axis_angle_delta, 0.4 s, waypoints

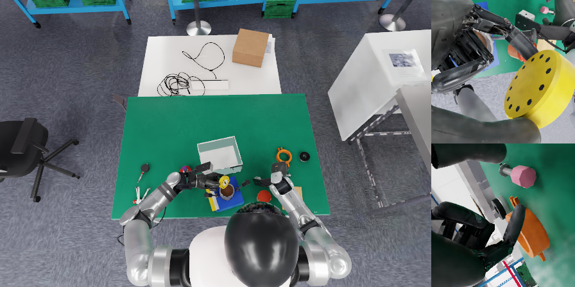R 415 -290 37, -2 -48 -88, 100 -5 0, 48, tips 35 126 121, 46 148 148, 30 99 79, 7 105 80, -18 110 73. L 315 32 294, -71 -67 23, -40 65 65, 54, tips 84 -117 111, 94 -151 139, 48 -91 76, 27 -99 79, 11 -103 74. Camera 51 53 1287, 42 0 -91, -4 -100 -2

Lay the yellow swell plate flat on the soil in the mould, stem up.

right position: 0.0 -1.5 -2.3; rotation: 0.21 0.19 -0.96 0.6; gripper: 3.4; thumb: 0.0 0.4 -0.6; index: 0.0 -0.5 -0.1
left position: 0.0 0.0 0.0; gripper: 1.1; thumb: 0.0 0.0 0.0; index: 0.0 0.0 0.0
